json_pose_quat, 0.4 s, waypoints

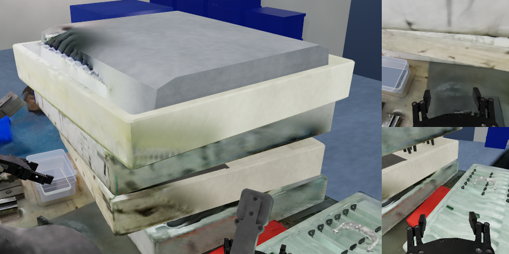R 464 -207 217, 96 17 -24, 17 -99 0, 71. L 461 322 204, 78 -22 -58, -28 -96 -1, 71. Camera -90 -397 703, 79 46 -42, 51 -86 1
{"right": {"position": [0.464, -0.207, 0.217], "rotation": [0.052, -0.784, -0.068, -0.614], "gripper": 0.071}, "left": {"position": [0.461, 0.322, 0.204], "rotation": [0.061, 0.880, -0.127, 0.454], "gripper": 0.071}}

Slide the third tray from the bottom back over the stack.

{"right": {"position": [0.484, -0.180, 0.237], "rotation": [0.100, -0.763, -0.110, -0.629], "gripper": 0.016}, "left": {"position": [0.475, 0.324, 0.228], "rotation": [0.078, 0.847, -0.132, 0.509], "gripper": 0.015}}
